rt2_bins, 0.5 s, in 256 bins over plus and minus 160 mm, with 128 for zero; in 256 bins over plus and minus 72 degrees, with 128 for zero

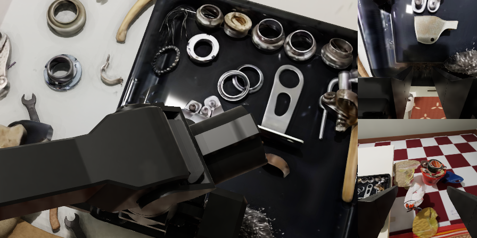R 354 -307 274, 78 1 -62, 2 -100 0, 85. L 256 84 12, 0 0 -100, 15 -99 0, 31. Camera 151 1 749, 28 14 -95, 44 -90 0

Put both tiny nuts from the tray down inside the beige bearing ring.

0 128 128 128 128 128 128 3 128 128 121 128 128 128 162
